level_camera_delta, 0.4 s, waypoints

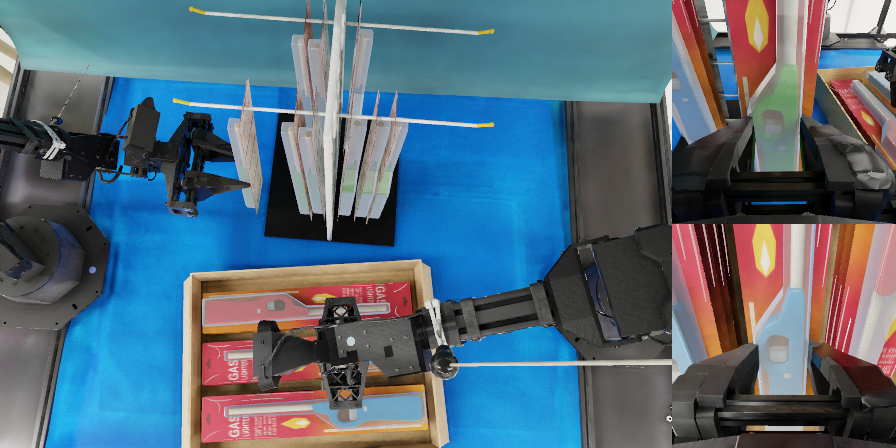R 17 857 27, 2 100 -1, -5 1 100, 36. L -132 760 292, 99 9 -11, -10 -2 -99, 36. Camera 916, 1 96 27, 100 -1 0

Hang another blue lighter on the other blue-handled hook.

R502458503500499500464 L543500500501497492464
